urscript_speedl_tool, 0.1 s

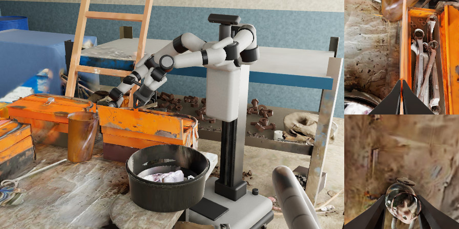R -351 866 1975, -5 97 -24, -96 2 28, 36. L -163 569 1668, -50 80 33, 38 -14 91, 2. Camera 887, 0 34 94, 100 0 0

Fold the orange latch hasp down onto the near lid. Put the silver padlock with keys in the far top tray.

speedl(in_tool([0.024, 0.007, -0.163, 0.00, 0.00, 0.00]), a=5) # right
rq_move(255) # right
speedl(in_tool([0.000, 0.000, 0.000, 0.00, 0.00, 0.00]), a=5) # left
rq_move(255) # left
